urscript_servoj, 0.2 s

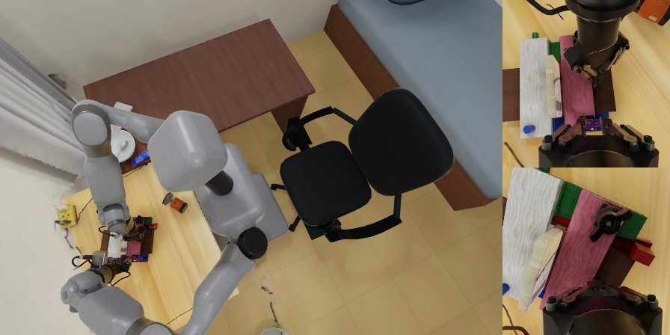R joints -112 -72 62 109 -93 20 15, 436 -24 17, 15 27 -95, -99 2 -15, 0. L joints 123 65 -84 -86 -50 10 64, 474 32 85, -13 -24 -96, -87 50 -1, 20. Camera -7 210 1188, -13 -28 -95, -90 43 0
servoj([-1.9589, -1.2611, 1.0838, 1.9083, -1.6184, 0.3496, 0.2653]) # right
rq_move(255) # right
servoj([2.1512, 1.1411, -1.4596, -1.4957, -0.8677, 0.1789, 1.1180]) # left
rq_move(196) # left

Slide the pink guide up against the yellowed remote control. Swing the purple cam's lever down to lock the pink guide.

servoj([2.1522, 1.1232, -1.4491, -1.4851, -0.8569, 0.1570, 1.1283]) # left
rq_move(197) # left
